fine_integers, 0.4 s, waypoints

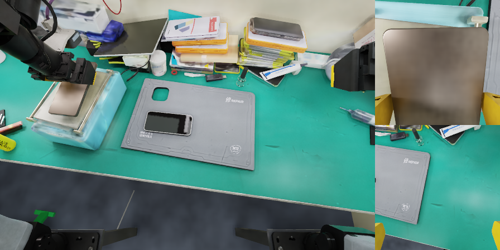R 280 -306 300, 46 12 -88, 5 -99 -12, 93. L 396 292 158, 26 -11 -96, -15 -99 7, 76. Camera 61 -2 566, 44 0 -90, 0 -100 0
27966,-30591,29980,-29290,-309,-7253,9300,39554,29207,15767,30183,-2168,4070,7621

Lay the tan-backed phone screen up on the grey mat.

29327,-16279,28431,-23345,462,-7272,9300,35744,15465,21820,24091,-1190,5002,6052
